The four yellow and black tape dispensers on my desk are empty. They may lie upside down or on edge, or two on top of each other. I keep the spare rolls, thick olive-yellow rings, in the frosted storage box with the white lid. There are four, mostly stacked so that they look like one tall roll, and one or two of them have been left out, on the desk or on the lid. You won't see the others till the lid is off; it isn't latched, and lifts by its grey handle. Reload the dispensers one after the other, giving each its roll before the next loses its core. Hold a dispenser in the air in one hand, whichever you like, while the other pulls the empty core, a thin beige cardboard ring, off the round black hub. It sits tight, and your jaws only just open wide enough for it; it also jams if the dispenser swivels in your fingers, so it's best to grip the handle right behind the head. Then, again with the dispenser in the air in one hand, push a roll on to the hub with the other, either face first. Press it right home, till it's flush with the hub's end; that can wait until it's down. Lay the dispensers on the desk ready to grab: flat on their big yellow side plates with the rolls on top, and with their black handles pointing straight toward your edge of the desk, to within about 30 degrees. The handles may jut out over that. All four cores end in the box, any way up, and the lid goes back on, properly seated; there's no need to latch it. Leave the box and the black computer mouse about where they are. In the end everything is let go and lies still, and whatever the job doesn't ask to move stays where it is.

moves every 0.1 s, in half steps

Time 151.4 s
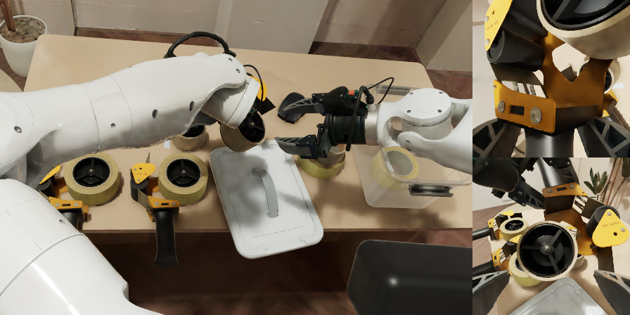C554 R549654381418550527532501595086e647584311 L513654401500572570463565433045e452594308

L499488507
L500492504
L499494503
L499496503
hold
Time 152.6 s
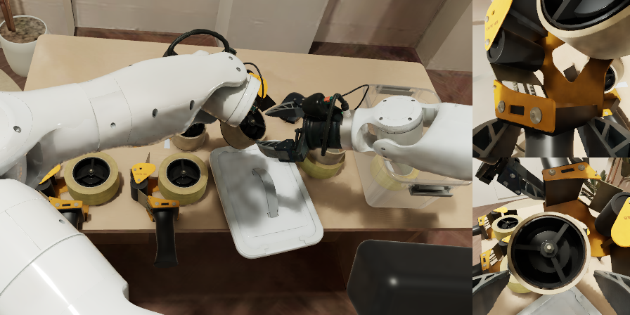C554 R541662384419551530534498594086e640587317 L513653402500571571463565434045e452594308

R472526508
R474514511
R476506510
R482504509
R480496509
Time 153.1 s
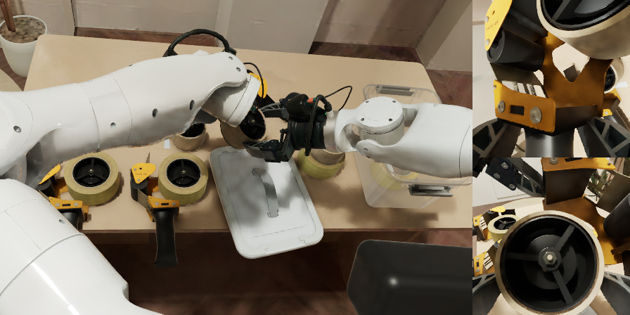C554 R535665386419551530534498594086e636589320 L513653402500571571463565434045e452594308

R473486510
R481488508500500500460
R493494504500500500460
R497498499500500500460
R497498499500500500460
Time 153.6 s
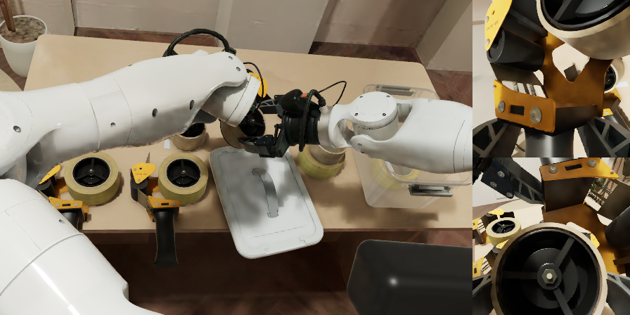C554 R532663387420551530534498594083e634589321 L513652402500571571463565434045e452594308

R498498501500500500460
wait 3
R498492496498504496490
R500486491495508491490
R500480487494510489490
R499480485495510491490
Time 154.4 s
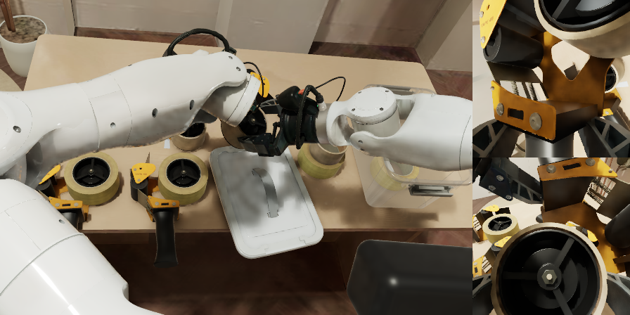C554 R533662386425558533540499592083e634585320 L513652402500571571463566434045e452594308

R503466485497506495490
R510454485498504496490
R517446489
R521442493 L499504498
R526440498 L496506497
